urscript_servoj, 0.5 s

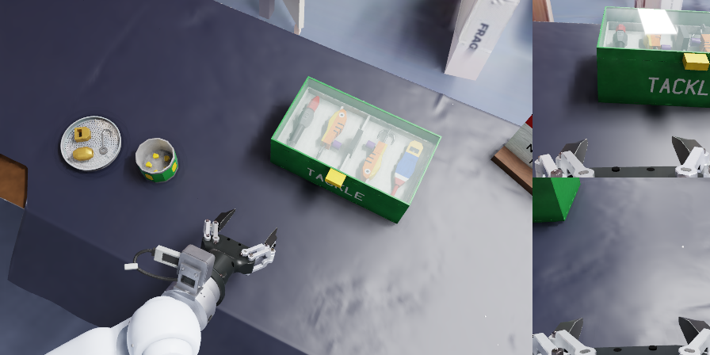R joints -113 67 31 140 33 -31 16, 314 -228 47, 78 4 -63, -2 -100 -9, 90. L joints 71 -61 -2 -131 -51 38 -53, 445 123 89, 82 -9 -56, -6 -100 8, 81. Camera 170 -13 1026, 35 15 -92, 38 -92 0
servoj([-1.9658, 1.1634, 0.5380, 2.4358, 0.5815, -0.5476, 0.2879]) # right
rq_move(0) # right
servoj([1.2362, -1.0668, -0.0269, -2.2806, -0.8843, 0.6690, -0.9216]) # left
rq_move(25) # left

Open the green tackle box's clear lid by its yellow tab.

servoj([1.0285, -1.1871, 0.3183, -2.0453, -0.5283, 0.4122, -0.9331]) # left
rq_move(107) # left
